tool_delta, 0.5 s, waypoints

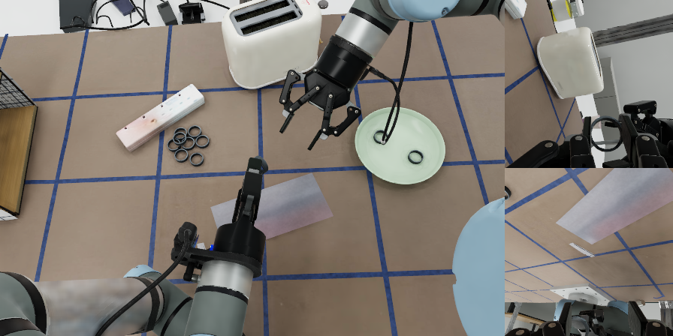R 45 600 340, -51 61 -60, 83 18 -53, 54. L -34 590 272, 14 15 98, 21 -97 12, 31. Camera 813, -5 90 42, 100 6 0

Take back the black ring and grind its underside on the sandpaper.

R447478503506501532499 L491534513483506478469
